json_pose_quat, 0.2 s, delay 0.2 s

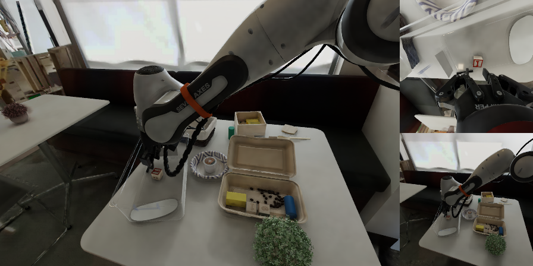R 803 140 72, 22 4 -97, -40 92 -5, 45. Camera 335 399 518, 56 -62 -56, -77 -63 -7
{"arm": {"position": [0.803, 0.140, 0.072], "rotation": [0.113, -0.204, 0.972, -0.002], "gripper": 0.045}}

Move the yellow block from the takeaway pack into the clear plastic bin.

{"arm": {"position": [0.724, 0.124, 0.134], "rotation": [0.079, -0.207, 0.975, 0.018], "gripper": 0.046}}
